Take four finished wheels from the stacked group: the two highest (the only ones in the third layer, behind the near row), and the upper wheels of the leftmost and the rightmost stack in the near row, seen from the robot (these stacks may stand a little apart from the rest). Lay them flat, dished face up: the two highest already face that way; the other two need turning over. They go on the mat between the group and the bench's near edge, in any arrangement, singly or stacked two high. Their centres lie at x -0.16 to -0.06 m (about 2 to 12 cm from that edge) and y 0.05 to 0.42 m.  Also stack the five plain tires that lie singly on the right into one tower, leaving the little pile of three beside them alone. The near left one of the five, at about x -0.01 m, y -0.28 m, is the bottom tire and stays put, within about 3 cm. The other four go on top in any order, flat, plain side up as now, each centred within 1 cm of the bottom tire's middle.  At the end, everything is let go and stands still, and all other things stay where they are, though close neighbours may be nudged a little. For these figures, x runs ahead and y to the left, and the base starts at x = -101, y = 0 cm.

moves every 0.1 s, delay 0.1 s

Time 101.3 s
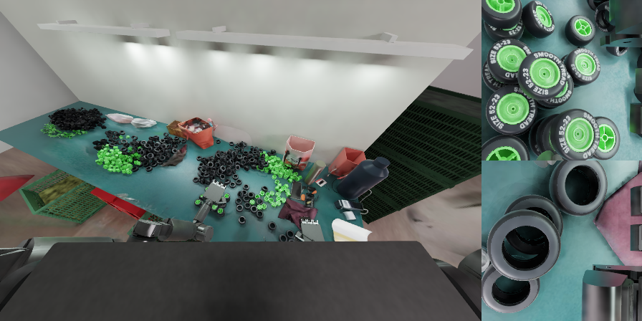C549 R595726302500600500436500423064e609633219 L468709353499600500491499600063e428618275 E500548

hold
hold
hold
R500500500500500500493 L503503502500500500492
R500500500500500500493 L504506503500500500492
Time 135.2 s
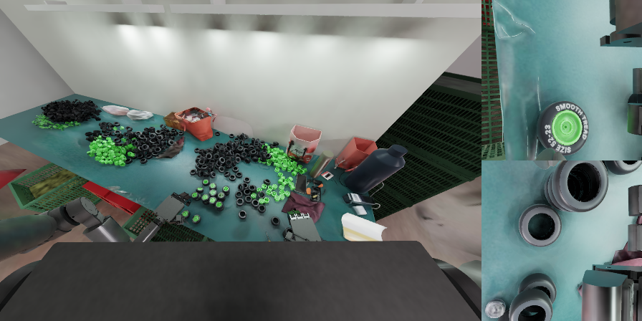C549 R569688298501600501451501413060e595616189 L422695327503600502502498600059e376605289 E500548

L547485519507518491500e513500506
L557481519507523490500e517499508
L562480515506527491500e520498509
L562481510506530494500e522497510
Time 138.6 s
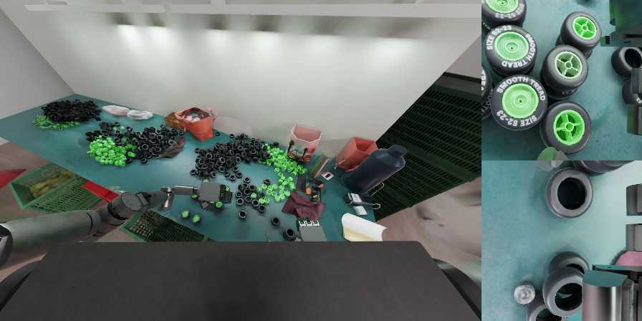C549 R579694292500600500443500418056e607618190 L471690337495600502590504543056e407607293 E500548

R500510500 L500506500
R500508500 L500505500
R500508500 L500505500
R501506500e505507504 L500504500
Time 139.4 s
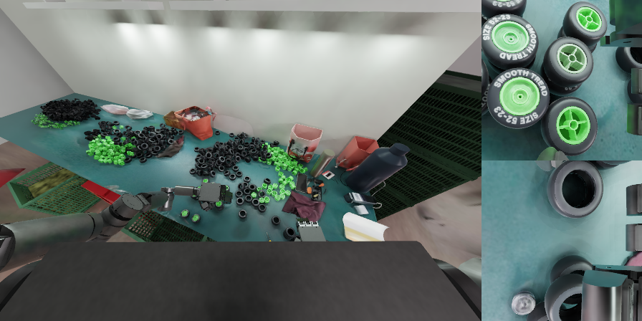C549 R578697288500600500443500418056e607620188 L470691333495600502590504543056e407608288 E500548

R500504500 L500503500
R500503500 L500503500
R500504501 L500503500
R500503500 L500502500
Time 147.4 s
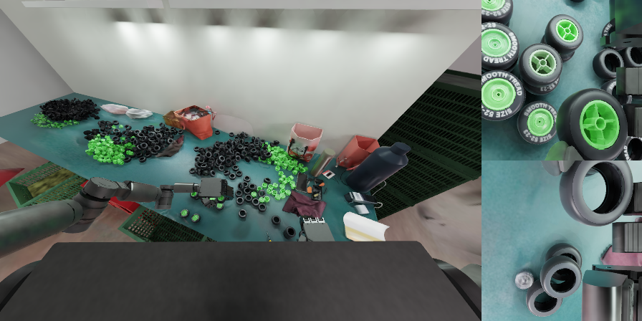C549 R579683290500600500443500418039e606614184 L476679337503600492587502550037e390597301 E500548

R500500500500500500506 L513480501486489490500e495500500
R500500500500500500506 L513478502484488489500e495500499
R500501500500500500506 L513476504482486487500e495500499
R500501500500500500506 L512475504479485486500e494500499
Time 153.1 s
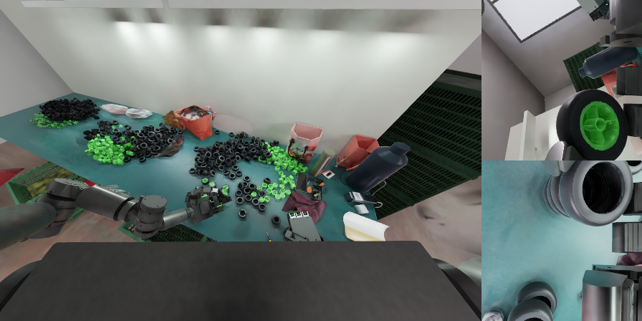C549 R567687298500600501449500414039e603621192 L481640323573437526562577512037e372593298 E500548

R500501500500500500505
R500501500500500500505
R500500500500500500533
R500500500500500500533
R500500500500500500513
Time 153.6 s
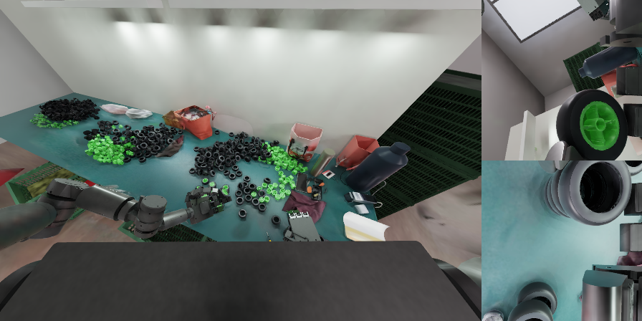C549 R567687297499600500449500414059e603621192 L481640323573437526562577512037e372593298 E500548

hold
R500495500
R500491500
R500477500
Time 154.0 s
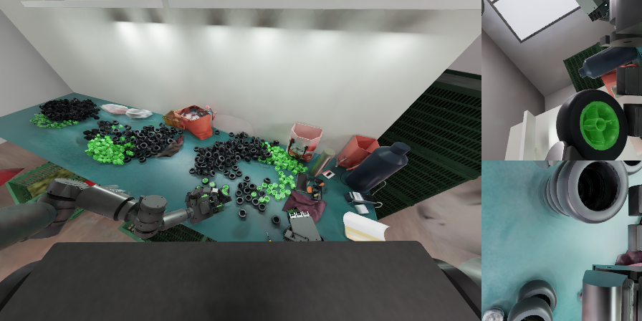C549 R567685298500600501449501414060e602620190 L481640323573437526562577512037e372593298 E500548

R500464500
R499477499
R498495499e503500499
Re505502502
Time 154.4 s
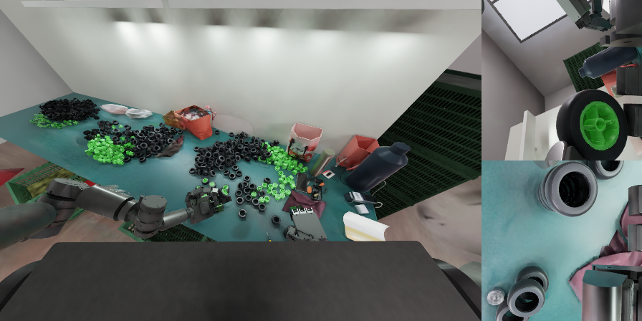C549 R567676298499600501449500414060e601617187 L481640323573437526562577512037e372593298 E500548

hold
hold
hold
R496500503500499501500e500502502
R483498513502496505500e497507508
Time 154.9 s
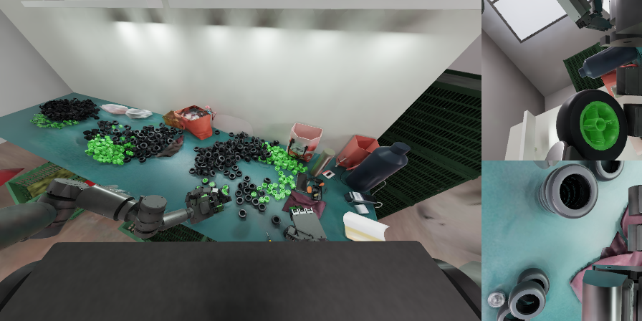C549 R567676298499600500450500414060e601619189 L481640323573437526562577512037e372593298 E500548

R465495525504492511500e493513517
R449491534505488515500e490518526
R437485539506485519500e487521534
R429477541506483522500e485522540
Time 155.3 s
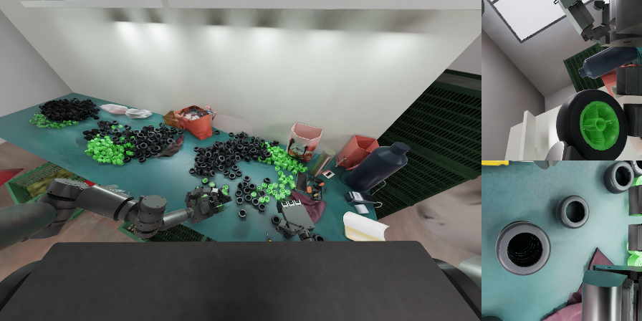C549 R546672311477597505465497406060e597624198 L481640323573437526562577512037e372593298 E500548

R425469539505481523500e483520546
R425461534504479523500e482517550
R428454527504477523500e482513551
R434449519502477523500e483509551
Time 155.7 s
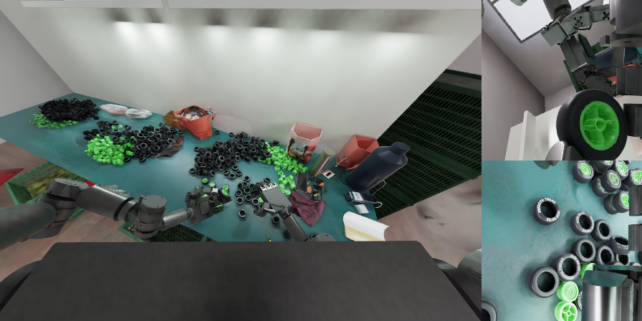C549 R514657325445583498498496400061e591631217 L481640323573437526562577512037e372593298 E500548

R442446512501478521500e487506549
R451450507503478515500e485502546
R462453501501481514500e487499538
R476467498500486510500e492498526
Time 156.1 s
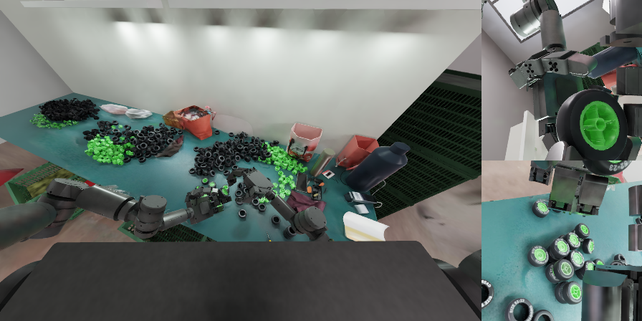C549 R494636327428567479529500404061e585633234 L480640323573437526562577512037e372593298 E500548

R487481498500492506500e495499515
R495492500500497502500e498500506
R499498500
hold
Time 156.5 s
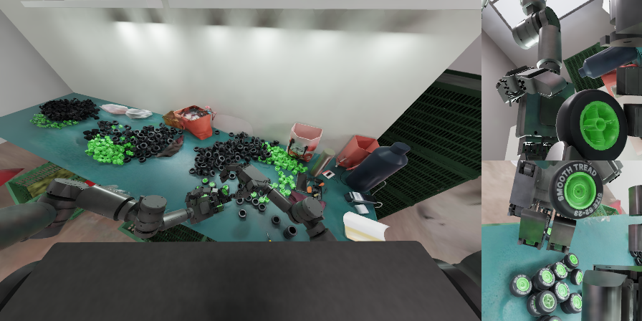C549 R490632327427562473535501406061e583632239 L481640323573437526562577512037e372593298 E500548

hold
hold
L504498502
L508495504
L509493504
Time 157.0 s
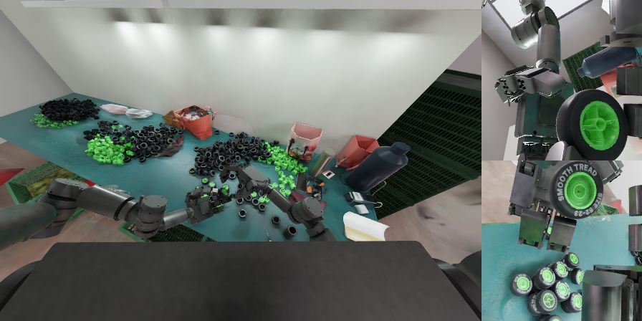C549 R490632327427562473535501407061e583632239 L482640324573437527562578511037e374591299 E500548

L510492504e517481516
L510492504e520477518
L510491503
L507494503
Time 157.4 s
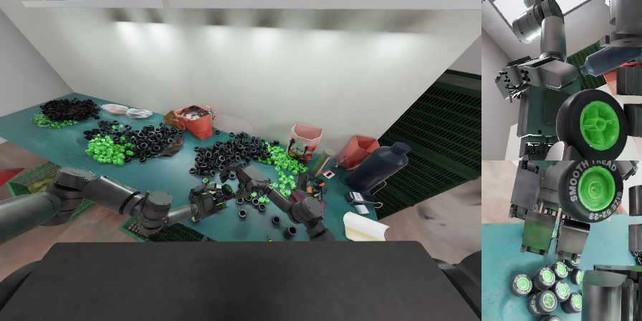C549 R490632327427562473535501407061e583632239 L486635326573437527562577512037e379586303 E500548

L505496502
L503497501e511485508
L502498501e512484509
L502499501
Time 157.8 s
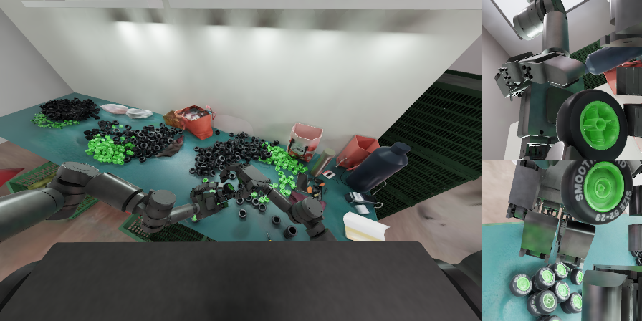C549 R490632327427562473535501407061e583632239 L488634326573437526562577512037e382583305 E500548

hold
hold
hold
R499500501500500500473
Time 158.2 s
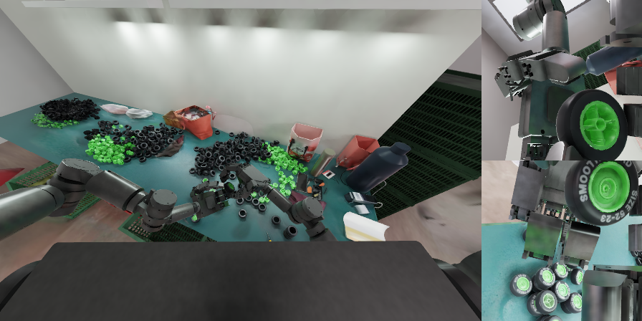C549 R490632327427562473535501407061e583632239 L488634327573437526562577512037e384581306 E500548

R499500502500500500473
R499500501500501500506
R499500500500500500506
R500500501500500500506
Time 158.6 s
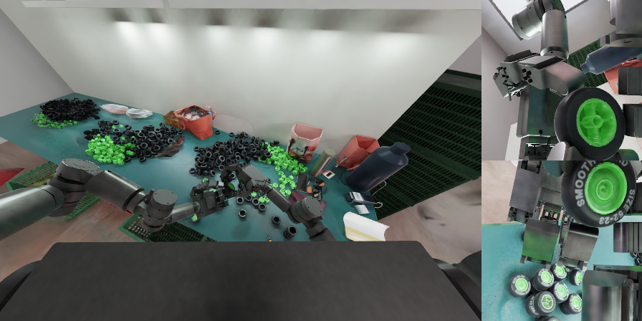C549 R490631327426562473535501406039e583632240 L487634327573437527562577513037e384581306 E500548

R500500500500500500506
R500500500500500500506
R500500500500500500506
R500500500500500500506
R500500500500500500506 L500500499500500500523
R500500500500500500506 L500500499500500500522
R500501500500500500506 L499501500500500500509
R500501500500500500506
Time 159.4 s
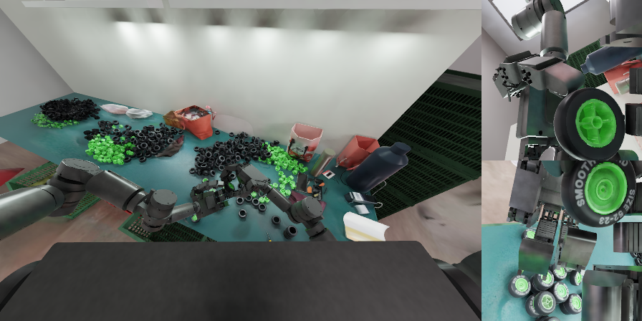C549 R490631327427562473535501406039e583632240 L487634327573437527562577513053e384581306 E500548

R500500500500500500506
R500500500500500500506
R505496502500500500506
R510492504500500500506
R519485508501500499506
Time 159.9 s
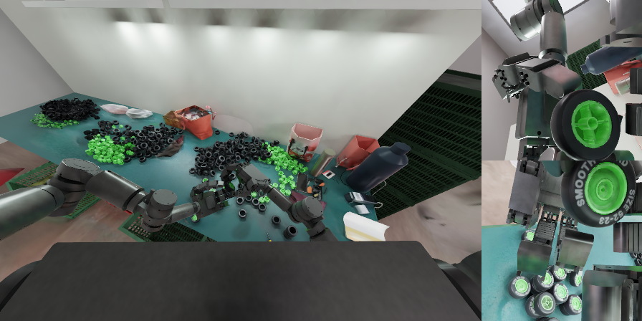C549 R492629328426562472536501407039e585633241 L487634327573437527562577513054e384581306 E500548

R525480510501500499506
R516489507502501498506
R504499502501501499506
R500501500500500500506
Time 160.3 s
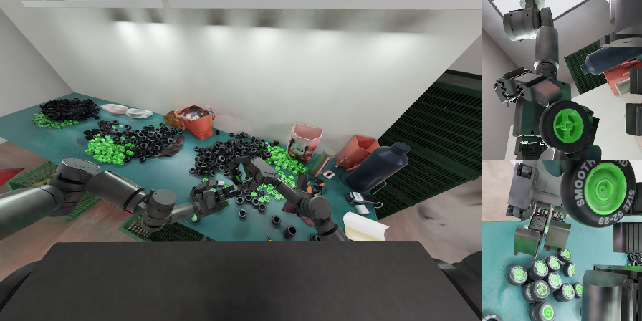C549 R498624330427563474535502406039e590633243 L487634327573437527562577513054e384581306 E500548

R500500500500500500506
R500500500500500500506
R500500500500500500506
R500501500500500500506 L500500500501501500500e500501500
R500500500500500500506 L500503501503501502500e500502500
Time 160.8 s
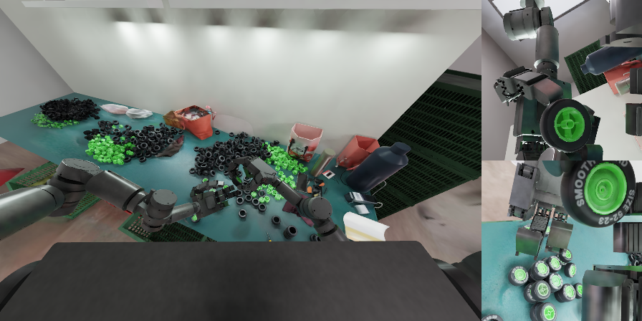C549 R498624330427562474535502406039e590633243 L488634327573437526562577512054e384582306 E500548

R500500500500500500506 L500506503505501505500e502503500
R500500500500500500506 L499509504507503507500e502503499
R500500500500500500506 L498512505509504509500e502504499
R500501500500500500506 L497515506511504512500e504506499
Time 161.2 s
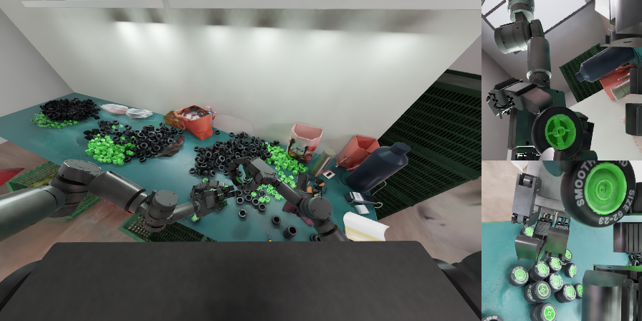C549 R498624330426562473535501406039e590633243 L487638328580443517555582518054e384583306 E500548

R500501500500500500506 L497518507512504514500e505507499
R500500500500500500506 L495521508514505516500e506507499
R500500500500500500506 L493524509515506519500e506507498
R500501500500500500506 L492526510515506520500e506508498
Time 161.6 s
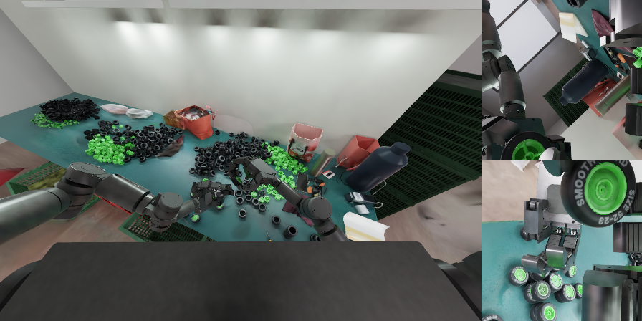C549 R498624330427562474535501406039e590633243 L485647332593463500535588532054e387586305 E500548

R500500500500500500506 L489528511515506522500e506509498
R500500500500500500506 L486530512515506524500e506509497
R500500500500500500506 L483531513514506525500e507509497
R500500500500500500506 L481530514514506526500e507509497
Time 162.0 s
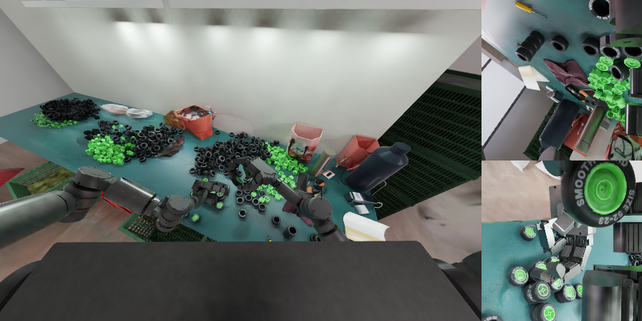C549 R498624330426562473535501406039e590633243 L479660336599500487507586550054e389589304 E500548

R500500500500500500506 L477530515514505527500e508510497
R500500500500500500506 L474529515513505528500e508510496
R500501500500500500506 L470527515512504529500e507509496
R500501500500500500506 L468525516511503529500e508509496
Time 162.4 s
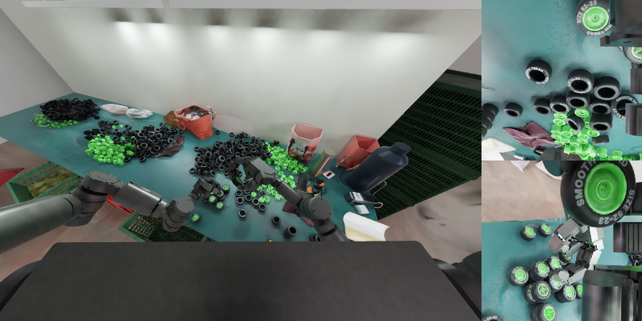C549 R498624330427562473535501406039e590633243 L467672343588544484476571566054e393593303 E500548

R500500500500500500506 L466522515510503529500e508509496
R500500500500500500506 L465518514509503529500e507508496
R500500500500500500506 L464515514508502528500e507508496
R500500500500500500506 L464511512507500527500e507508496
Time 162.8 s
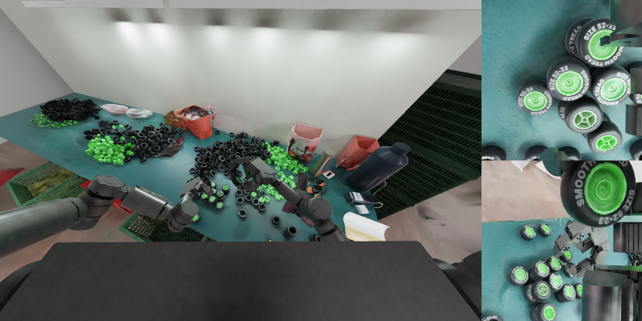C549 R498624330426562473535501406039e590633243 L452680350560580490453545576054e396597301 E500548

R500500500500500500506 L464507510506500526500e506508496
R500501500500500500506 L467504509505499524500e505507496
R500501500500500500506 L469502508504499522500e505506496
R500500500500500500506 L472500505503499519500e504505497
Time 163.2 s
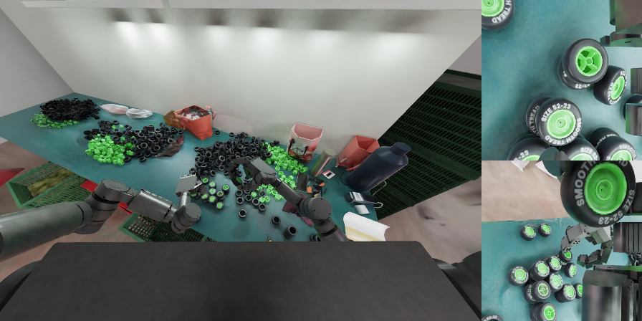C549 R498624330427563474535502406039e590633243 L437683353526597496440519578054e398600300 E500548

R500500500500500500506 L475498505503499517500e504504497
R500500500500500500506 L479498504502499515500e504504497
R500500500500500500506 L484498502502499511500e503504498
R500500500500500500506 L489498501501499508500e502503498
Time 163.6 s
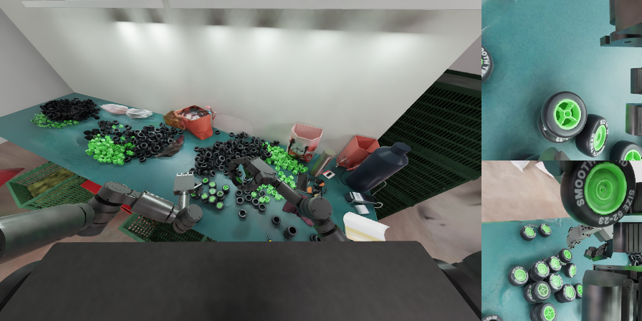C549 R498624330426562473535501406039e590633243 L428682355504600500436503577054e400601299 E500548

R500500500500500500506 L494499501501499505500e502502499
R500501500500500500506 L498500501e501501500
R500501500500500500506
R500500500500500500506
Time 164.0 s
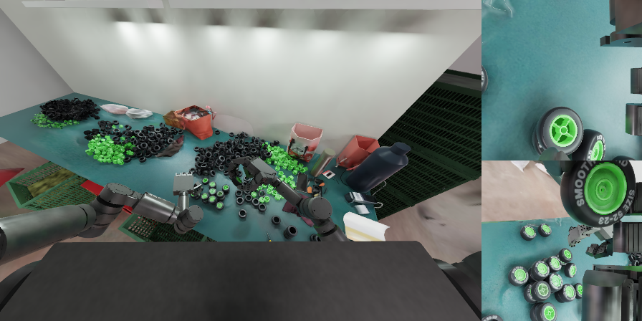C549 R498624330427563474535502406039e590633243 L426682355500600501435499576054e400602298 E500548

R500500500500500500506
R500500500500500500506
R498504499500500499506e501500501
R492513499499500497506e500500503
R485526498499499494506e497500505
R478537496499498491506e496499507
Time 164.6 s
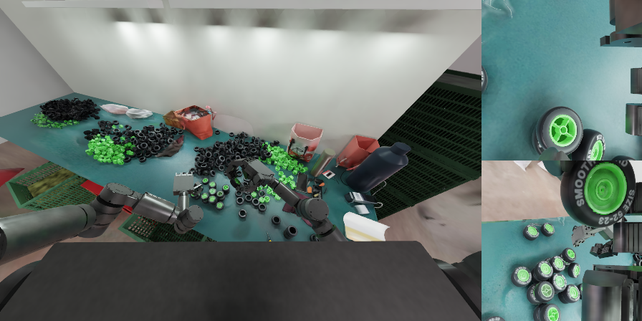C549 R495630330430566473536499407039e589633244 L426681355500600501435499576054e400602298 E500548

R474546493499498489506e495499509
R472554489501498486506e494498510
R472559485502497484506e494498511
R475562483505496482506e493497512
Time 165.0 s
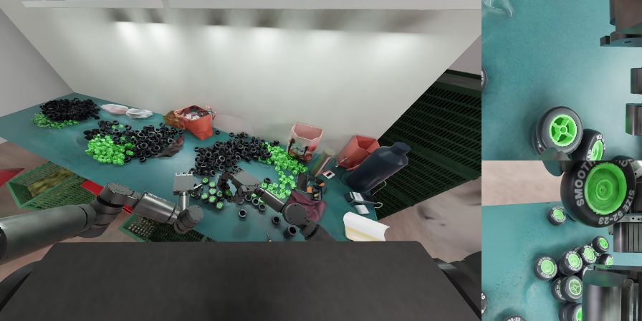C549 R483652324445578470538491408039e587632248 L426681355500600501435499576054e400602298 E500548

R479563481508495481506e492497513
R484561479509493482506e493496514
R488556478509493483506e494496516
R495552483513493483506e493496513
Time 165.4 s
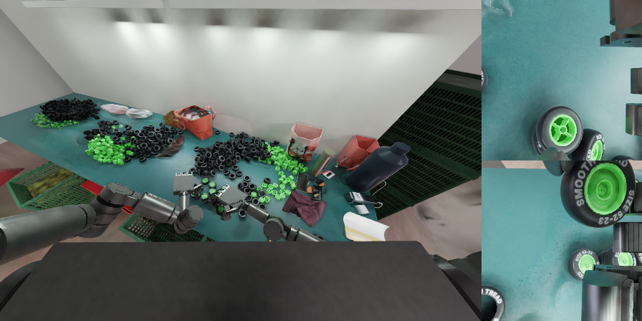C549 R476679316473594479545493411039e584631253 L426681355500600501435499576054e400602298 E500548

R498546482510492486506e493496511
R502539487513491486506e493496510
R503532490512492489506e494496508
R504525492510493491506e495497506
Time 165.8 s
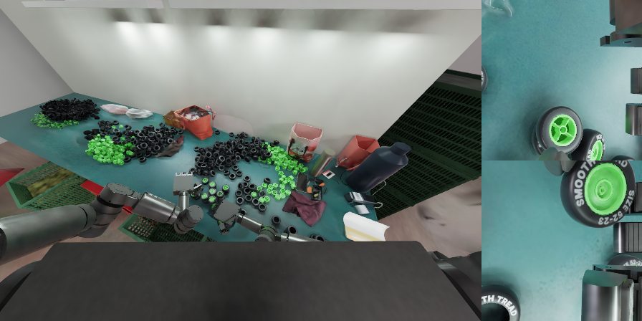C549 R476696310493599492553497415039e581629257 L426681355500600501435499576054e400602298 E500548

R504518495508495493506e496498504
R502509497504497497506e498499503
R500503499502499499506e499500502
R500501501501500500506
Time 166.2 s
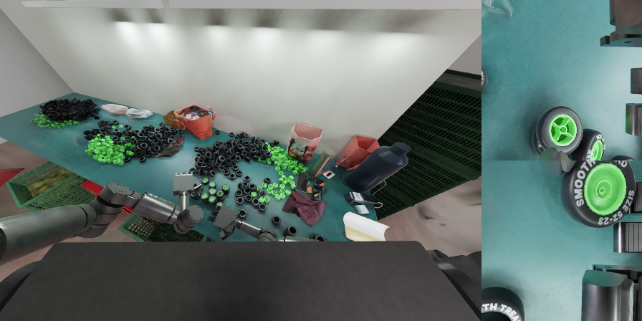C549 R477701308500600500558500418039e580629258 L426681355500600501435499576054e400602298 E500548

R500500500499500500506
R500499500500500500506
R500500500500500500506
R500500500500500500506
